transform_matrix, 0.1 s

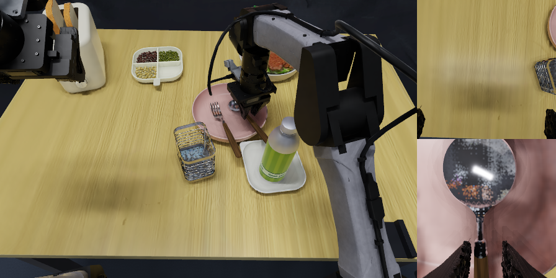R 445 -70 37, -6 -2 -100, 38 -92 0, 27. L 272 261 311, 44 0 -90, 4 -100 1, 94. Camera -23 28 572, 58 1 -81, 1 -100 0
right matrix: 0.922 0.384 -0.057 0.445 0.383 -0.923 -0.019 -0.070 -0.060 -0.004 -0.998 0.037; gripper: 0.027
left matrix: 0.897 0.035 0.440 0.272 0.038 -0.999 0.002 0.261 0.440 0.015 -0.898 0.311; gripper: 0.094

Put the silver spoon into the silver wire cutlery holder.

right matrix: 0.918 0.391 -0.067 0.443 0.390 -0.920 -0.029 -0.069 -0.072 0.000 -0.997 0.026; gripper: 0.026
